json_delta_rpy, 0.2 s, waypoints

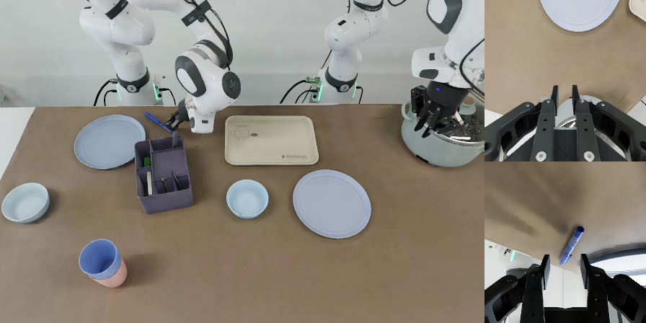R 266 -231 44, -33 -59 -73, 87 -49 1, 41. L 529 424 290, -1 7 -100, -90 -44 -2, 21. Camera 1041 -33 886, -58 3 -81, 3 100 2

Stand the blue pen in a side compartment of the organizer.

{"right": {"position": {"x": 9.1, "y": -11.6, "z": -25.2}, "rotation": {"roll": 0.9, "pitch": 0.0, "yaw": 2.0}}, "left": {"rotation": {"roll": 0.1, "pitch": 0.0, "yaw": 0.1}}}
